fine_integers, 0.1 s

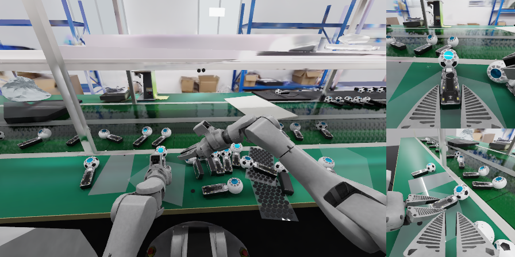R 326 79 113, 30 73 -61, 93 -37 1, 23. L 317 179 40, 86 12 -50, 14 -99 0, 47. Base. Camera -242 23 573, 87 1 -49, 1 -100 0
32585,7885,11298,-20258,-13808,-9996,2331,31681,17861,4007,-26606,-1805,-15277,4747,0,0,0

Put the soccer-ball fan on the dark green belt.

32174,4054,11637,-20345,-13767,-9906,2471,35460,16693,5094,-26831,-1275,-15348,3426,-2,27,1
